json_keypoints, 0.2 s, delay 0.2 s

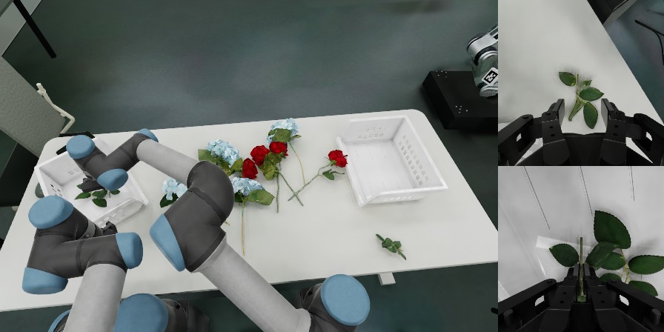R 504 504 47, 11 17 -98, -27 95 14, 4. L 202 401 147, 0 1 -100, -82 57 0, 45. Camera -99 -19 976, 57 -4 -82, -9 -100 -2
{"right": {"points": [490.6, 483.4, 164.2, 507.3, 492.6, 45.1, 501.0, 515.2, 48.3]}, "left": {"points": [201.4, 400.2, 266.6, 175.3, 419.8, 146.7, 228.5, 382.7, 146.6]}}

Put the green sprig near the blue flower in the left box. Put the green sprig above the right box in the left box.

{"right": {"points": [490.3, 483.8, 163.8, 512.2, 473.8, 42.0, 495.3, 534.6, 50.7]}, "left": {"points": [202.7, 394.3, 249.2, 163.5, 422.6, 129.3, 242.5, 368.1, 129.1]}}
